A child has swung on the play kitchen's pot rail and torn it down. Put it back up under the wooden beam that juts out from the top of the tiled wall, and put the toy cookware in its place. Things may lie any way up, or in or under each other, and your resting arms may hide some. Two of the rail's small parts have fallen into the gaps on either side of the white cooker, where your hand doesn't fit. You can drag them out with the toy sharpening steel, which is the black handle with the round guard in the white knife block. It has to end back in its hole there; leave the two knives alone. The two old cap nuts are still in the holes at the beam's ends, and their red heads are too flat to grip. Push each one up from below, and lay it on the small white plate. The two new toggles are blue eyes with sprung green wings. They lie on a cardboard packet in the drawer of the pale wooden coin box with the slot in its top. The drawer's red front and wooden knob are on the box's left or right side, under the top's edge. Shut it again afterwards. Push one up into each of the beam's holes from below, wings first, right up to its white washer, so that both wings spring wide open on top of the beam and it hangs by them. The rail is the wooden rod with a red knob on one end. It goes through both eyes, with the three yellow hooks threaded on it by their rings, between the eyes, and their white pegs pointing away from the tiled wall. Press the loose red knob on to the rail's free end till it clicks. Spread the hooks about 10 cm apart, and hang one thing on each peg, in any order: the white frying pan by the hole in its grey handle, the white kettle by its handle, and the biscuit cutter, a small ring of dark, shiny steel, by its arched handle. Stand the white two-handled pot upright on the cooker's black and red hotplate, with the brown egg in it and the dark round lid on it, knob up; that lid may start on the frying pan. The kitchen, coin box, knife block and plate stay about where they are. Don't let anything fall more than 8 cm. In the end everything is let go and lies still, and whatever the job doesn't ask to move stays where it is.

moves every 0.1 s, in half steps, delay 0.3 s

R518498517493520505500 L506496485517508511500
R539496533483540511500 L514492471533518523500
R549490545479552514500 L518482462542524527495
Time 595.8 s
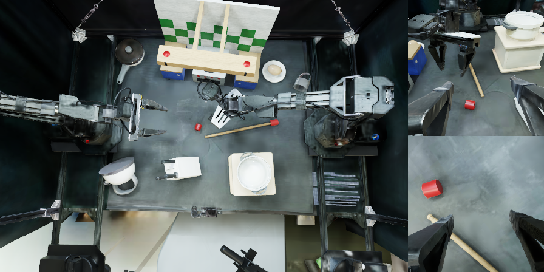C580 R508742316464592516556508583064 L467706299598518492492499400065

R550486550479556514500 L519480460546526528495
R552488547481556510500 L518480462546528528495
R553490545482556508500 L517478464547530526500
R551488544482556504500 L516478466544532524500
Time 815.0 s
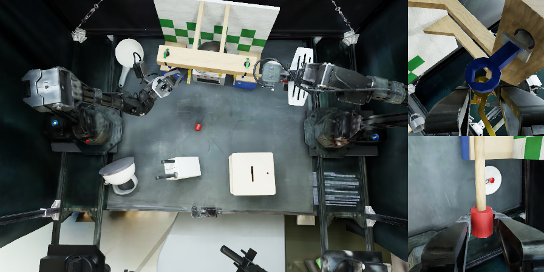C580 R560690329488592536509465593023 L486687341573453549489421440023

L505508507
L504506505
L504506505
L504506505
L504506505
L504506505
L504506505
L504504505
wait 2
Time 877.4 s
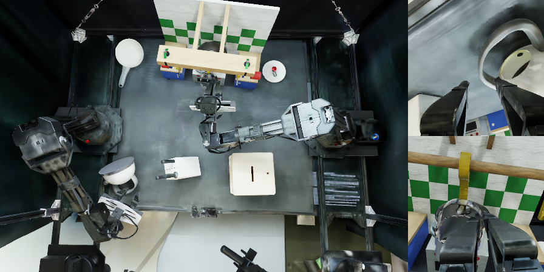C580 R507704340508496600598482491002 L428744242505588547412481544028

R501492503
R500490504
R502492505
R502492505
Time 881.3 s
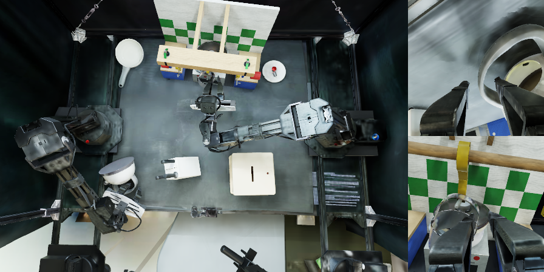C580 R507706340508495600598481491015 L428753247503588547413479544028

R501492503 L502500501498500499471
R501490503 L502498501498498499485
R499490502 L501498503501498498490
R499490502 L500498504501498498490
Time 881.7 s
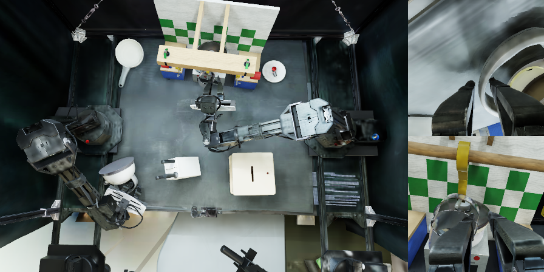C580 R507706340508495600598481491015 L428755248503589546413480544013

R501492503 L501498503501498498490
R501492503 L503498504
R501492503 L501498503
R501492503
R501492503
R500492500
R501492503
R501494503
R501494503
R500492500
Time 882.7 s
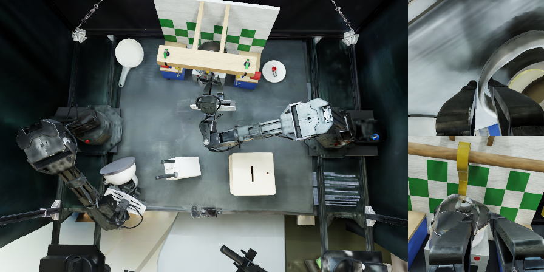C580 R507706340508495600598482491015 L428755248503589546412480544011

R500494500
R500494500
R501494503
R501494503
R500492500
R502494501
R500494500
R501494503
R500494500
R496496477 L500472500
R495496454497500501500 L499446497498502499490
R491498429 L501428494
R490502415 L500424491
R491504424 L499436493
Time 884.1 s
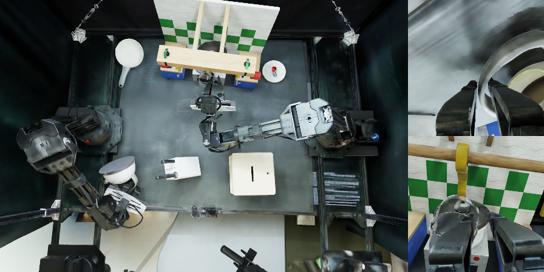C580 R507706339509495599598482490015 L428753249503588548412479543011

R492506439 L499448493
R495504468 L499468493
R496504486 L500480491
R497504494 L501488489
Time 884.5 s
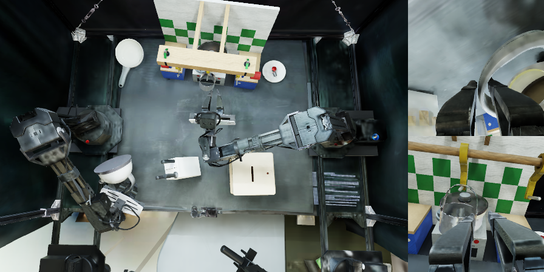C580 R506705327508495600598483491015 L428743249503588548412480543011

R497504496 L500490491
R496504498 L499492493
R497504496 L500490491
R497504496 L500490491
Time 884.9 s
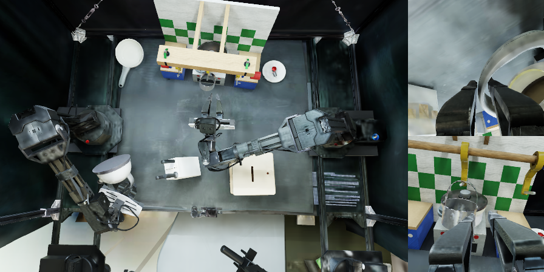C580 R506705324508495600598483491015 L428740249503588548412480543011

R496504498 L499492493
R497504496 L500492491
R497504496 L500492491
R497502496 L500492491
R497504496 L500492491
L499494493
R496502498 L500496496
L500496496
L500496496
hold
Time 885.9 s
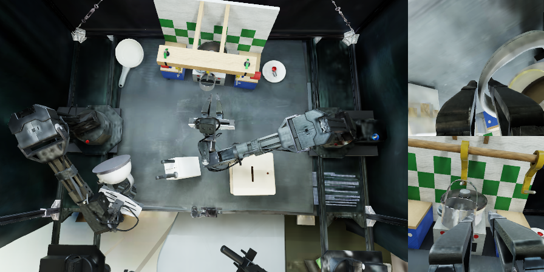C580 R506706324508496600598482491015 L429740248504588547412481543011

L500496496
L499498497
hold
hold
hold
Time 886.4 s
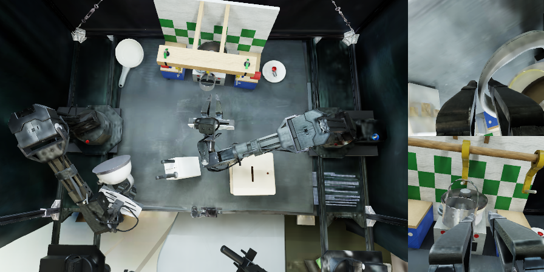C580 R505706324508496600598482491015 L429739248504589546412481544011

R521486491483490489500 L528462515500482487490
R541472484466480479500 L555424532501464473490
R555460478457470474500 L572408544501452464490
R558464477454466475500 L574412547500448462490
R560472478457464474500 L572418544501450460490
R562476482459464475500 L572418544501452460490
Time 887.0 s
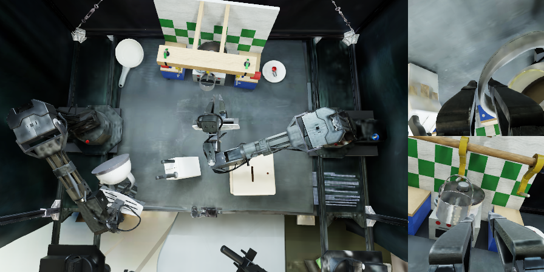C580 R509704322502508600596473501015 L433732250507588547406490534010

R563478480461462476500 L574412547499452461490
R564482478460460478500 L577406556497450460490
R565484481459460480500 L581398565497448460490
R566486484460460481500 L583392573499446461490
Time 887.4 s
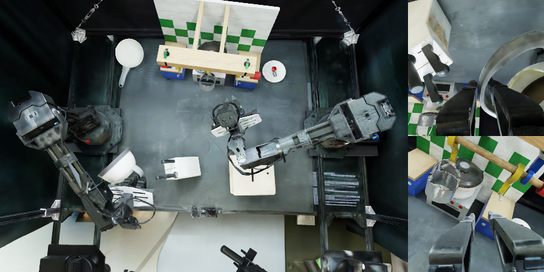C580 R519698318484535592587461530015 L445717257514586550401513505010

R569488483462458482500 L587394579500448462490
R571488479463456484500 L586400584502448462490
R572488478464454487500 L586416588503448461490
R572492476465454490500 L585430587504448459490
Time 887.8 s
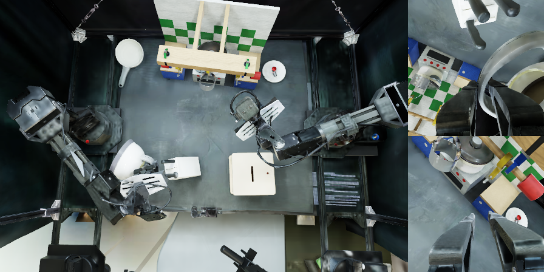C580 R530694313468559574570462560015 L459700266518583553409535477010

R573494474467454493500 L583452582507450458490
R575494470467454493500 L580466575510450457490
R577494467469452494500 L576486569514452458490
R580496466470454497500 L572496564515454456490
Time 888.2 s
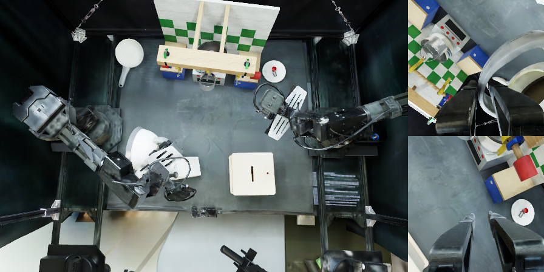C580 R543689308455576547545474585015 L473684280521578558430554453010

R570500468475460500500 L568510562519458456490
R561502467479466500500 L562520561521460457490
R545504472484474500500 L560526560523462453490
R534508475487480500500 L557530558525464454490
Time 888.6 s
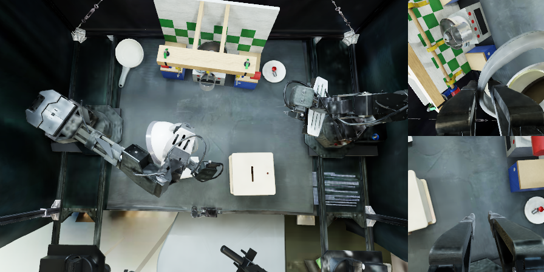C580 R558685302445582518515489598015 L485681291523569569462571441010

R515512485490490497500 L555536557528466454490
R500514491494498494500 L552538558526468453490
R494516494497500494500 L551540557527472451490
R491512495 L548542558529474452490
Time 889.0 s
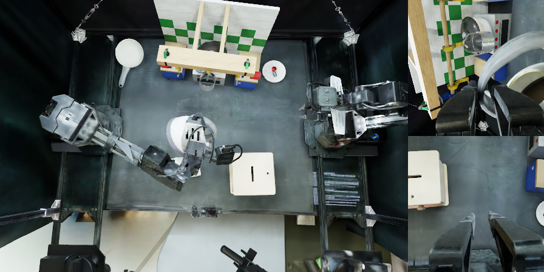C580 R567683298441581502499497600015 L495685300524554581498584445010

R489514494 L548544558530478450490
R489514494 L547546560530478450491
R489512494 L545540559525480450491
R489512494 L544536558522480451491
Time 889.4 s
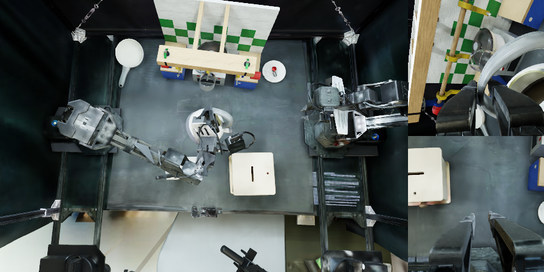C580 R568683298441581501498497600015 L504691308523535591533585459010

R489512496 L539524567516484463491
R490512497 L531512576512488474491
R489512496 L519500574508494486491
R488512498 L508488568505496491491
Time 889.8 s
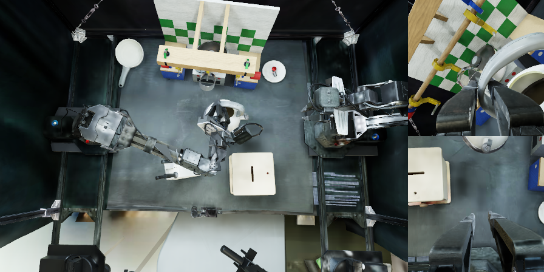C580 R568683297441581501498497600015 L512699317519515597563574476010

R489512496 L504496539505500496491
R490512497 L502504513
R488512498 L500500504
R489512496
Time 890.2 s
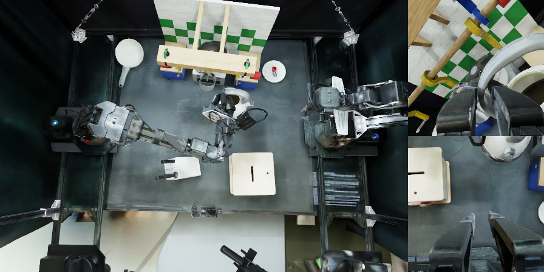C580 R568683297441581501498497600015 L514700327518513598567571478010

R490512497 L500498504
R488512498 L500496504
R489512496 L500496504
R489512496 L500498504
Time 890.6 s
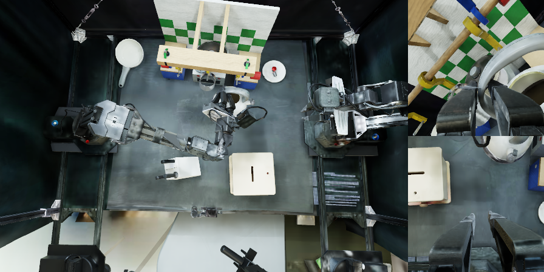C580 R568683297442581501498497600015 L514700327518513598568570478010

R489512496
R489512496 L500498504
R489512496
R489512496
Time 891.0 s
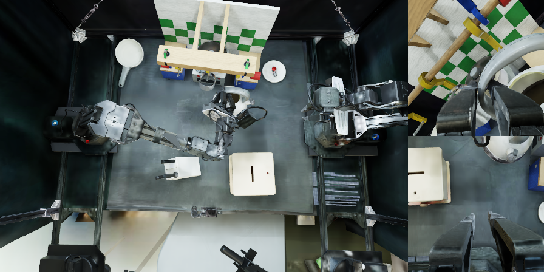C580 R568683297442581501498497600015 L514700328518512598568570479010

R489510499
R495508497
R496506498
R498506499
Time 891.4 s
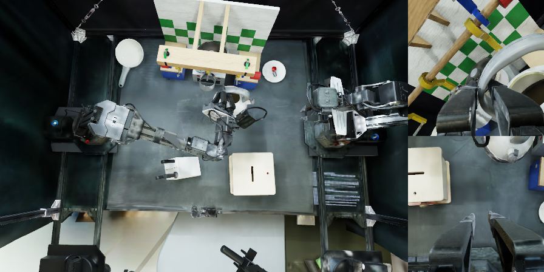C580 R567684297442582501498498600015 L515700328518511598568570479010

R498506499
R498504499
R498504499
R498506499
R498506499
R498506499
R498506499
R498506499
R498506499
R497506501
R497506501
R499504502
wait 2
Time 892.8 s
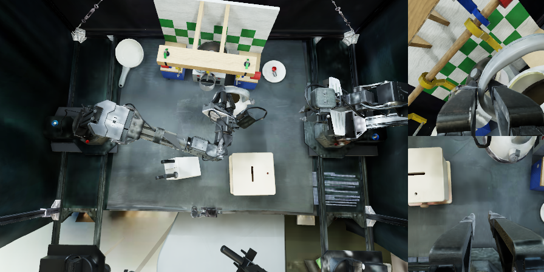C580 R567684297443582500498498600015 L514700328518511598568570479010

hold
hold
hold
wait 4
L500498512500494491491
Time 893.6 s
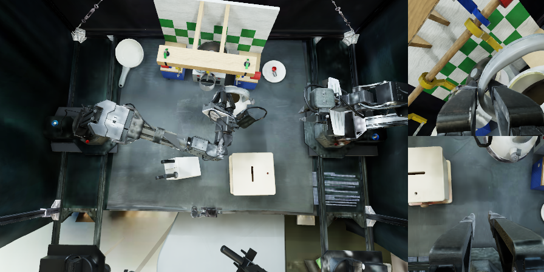C580 R567685297443582500498499600015 L514700328518511598568570479010

L500498521500490479491
L503504531500490484491
L506508535499494493491
L506500535500498496491
L507490533499500493491
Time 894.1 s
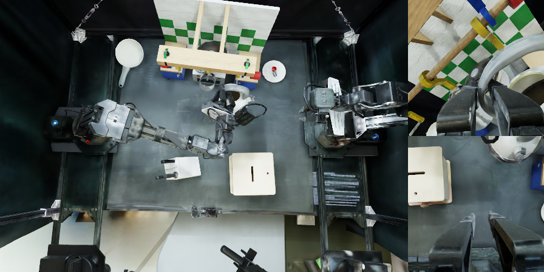C580 R567685297443582500498498600015 L514700330516510598573566482010

L509504530501502498491
L509518525
L506520519
L504522514
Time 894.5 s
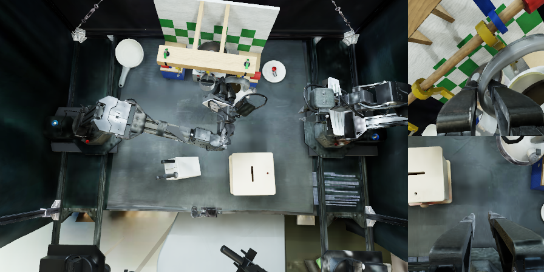C580 R567685297443582500498498600015 L515700337514510599576563483010

L506522510
L506522510
L504514502
L503506495
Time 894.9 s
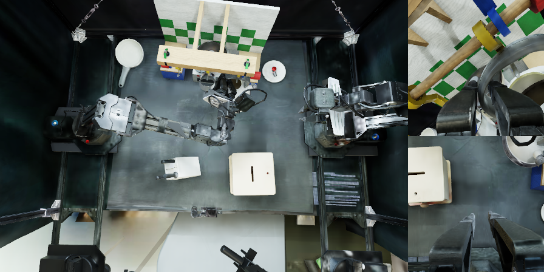C580 R567685297443582500498498600015 L515702340514510598576563483010

L504504493
L504506493
L504506493
L504504493
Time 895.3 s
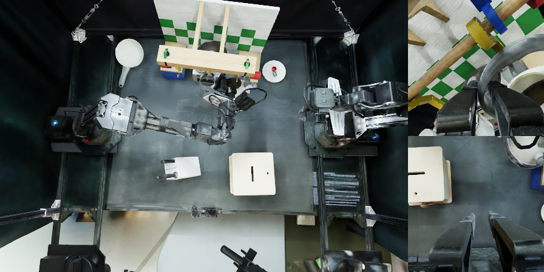C580 R567685297443582500498498600015 L515703341514509599576563483010

L504504493
L503506495
L504504493
L503506495
L504504493
L504504493
L504506493
L503504495
L503506495
L503506495
L503504495
L501502498500502500521
L499500502500500500521
L497500501500500500516
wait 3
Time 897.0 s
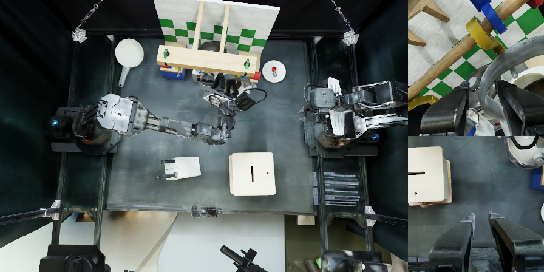C580 R567685297443582500498498600015 L515703341514509599576563483028

hold
hold
hold
hold
hold
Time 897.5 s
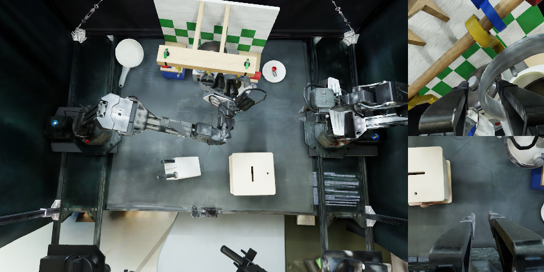C580 R567685297443582500498498600015 L515704341514509599576563483029

L500500475
L500500450
L497500423
L496498407497502501500
L456514417484500505500
L417530434471496511500
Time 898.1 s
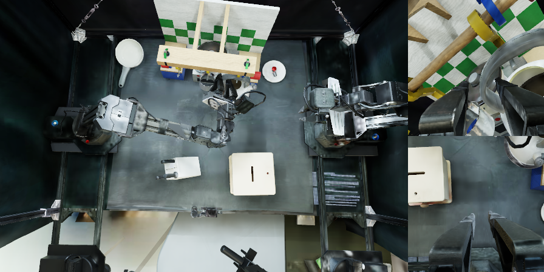C580 R567685297443582500498498600015 L514703337513509599576563484029

L388548471463494518500
L378560495459496521500
L375580516457494524500
L379590525457494529500
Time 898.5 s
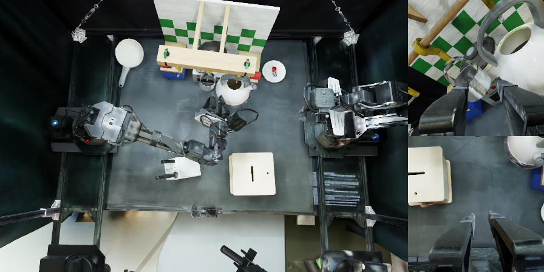C580 R567685297443582500498498600015 L505707324512520597573565477029

L383598532456492531506
L384602537454490534506
L388600539452486533505
L389596537451484532500
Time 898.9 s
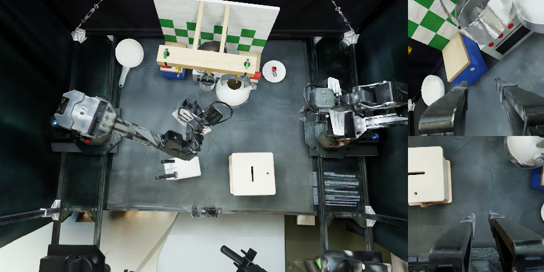C580 R567685297443582500498498600015 L484721325505546589564567462031

L389588540449480527500
L390580543447478521500
L389564553448474512500
L388550559448470503500
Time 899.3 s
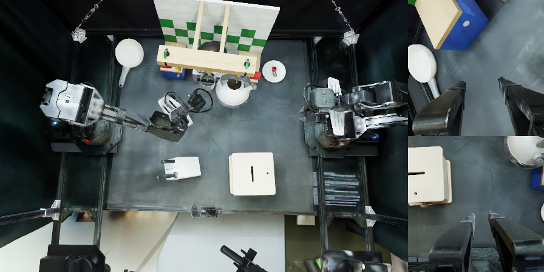C580 R567685297443582500498498600015 L464738332487568572554566447036

L384532571454466488500
L381520576461464476500
L386508570475462466505
L393504562485462460505
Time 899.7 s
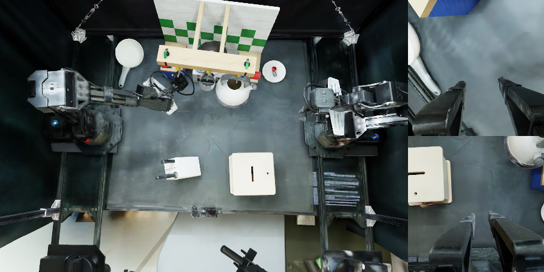C580 R567685297443582500498498600015 L444748341474586544559550437036

L412504548493464458500
L427504542501464457500
L441506529501468464500
L449504522502470471500
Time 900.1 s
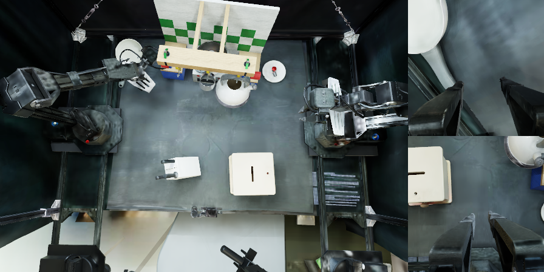C580 R567685297443582500498498600015 L425748354486595527580526447041

L457504515499476481500
L465502510499480486500
L479506505498490492500
L493508501497496496500
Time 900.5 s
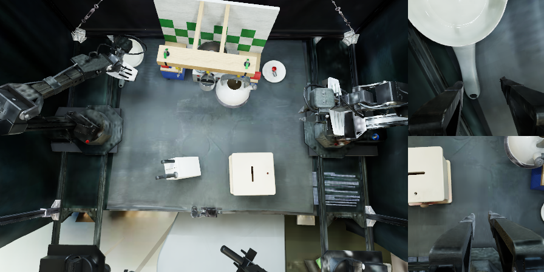C580 R567685297443582500498498600015 L415747359502596528593509464041

L500510500
L501510498
L501510498
L501512498
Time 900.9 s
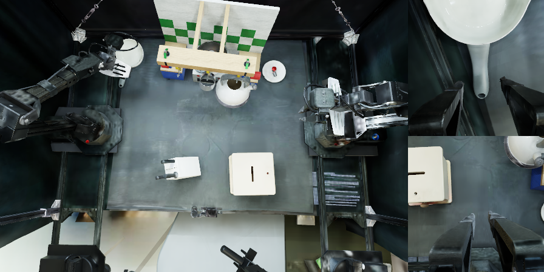C580 R567685297443582500498498600015 L411746361505595529595504470041

L500510500
L499512497
L499512497
L500510500
L500510500
L501510498
L500510500
L500510500
L500510500
L500510500
L500510500
L499534506494500499500
L500558516490500497500
L498568517490498497500
L498564512494498499500
L499552506
L499546502
